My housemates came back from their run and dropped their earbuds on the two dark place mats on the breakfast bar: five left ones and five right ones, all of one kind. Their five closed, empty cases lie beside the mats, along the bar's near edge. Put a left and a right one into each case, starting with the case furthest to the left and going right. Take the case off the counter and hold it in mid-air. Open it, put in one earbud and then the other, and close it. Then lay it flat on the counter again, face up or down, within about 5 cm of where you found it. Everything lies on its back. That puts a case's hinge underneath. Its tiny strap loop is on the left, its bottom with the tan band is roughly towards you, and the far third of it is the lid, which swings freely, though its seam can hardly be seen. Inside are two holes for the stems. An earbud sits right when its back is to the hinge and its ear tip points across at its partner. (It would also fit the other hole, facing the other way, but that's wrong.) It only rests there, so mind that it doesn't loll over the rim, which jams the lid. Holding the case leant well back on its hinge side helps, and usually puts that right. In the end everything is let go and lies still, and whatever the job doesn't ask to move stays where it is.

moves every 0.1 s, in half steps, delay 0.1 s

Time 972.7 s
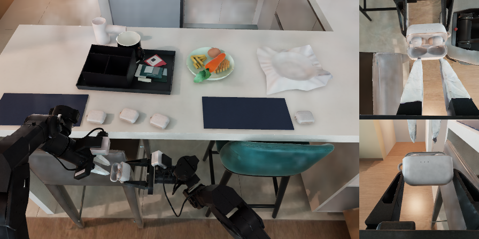C553 R458690338400490498498500600060 L449684337565576501501501400020

L484526497499498478500
L492516497499498488500
L494514498497498490494
L498512498499500486494
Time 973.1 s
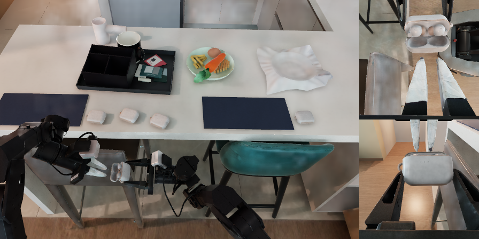C553 R458690338400490498498500600060 L447688337574567501501500400013

L494518498499498484500
L494520496499498484500
L494520496499498484500
L496512498499500490500
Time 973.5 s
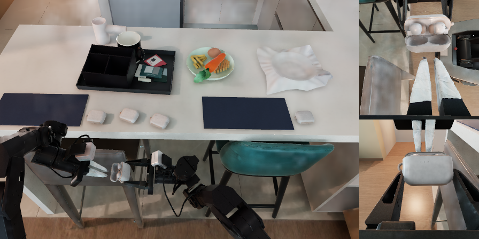C553 R458690338400490498498500600060 L447690337581558501501501400008

L496508498
hold
hold
hold
